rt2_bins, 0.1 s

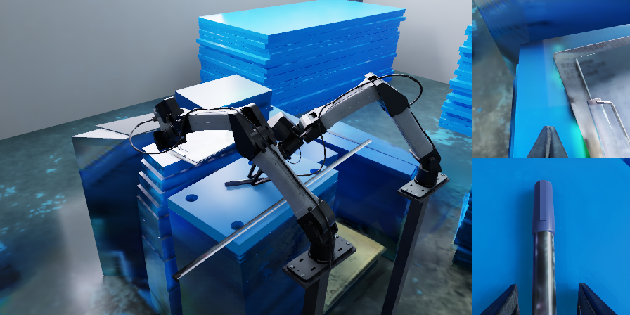R 322 229 717, 33 65 -69, 89 -45 0, 40. L 659 355 748, 77 -7 -64, -9 -100 0, 0. Camera -460 954 1401, 67 -56 -49, -64 -77 0

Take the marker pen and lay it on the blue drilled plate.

0 129 128 128 127 126 126 149 128 128 128 128 128 128 255
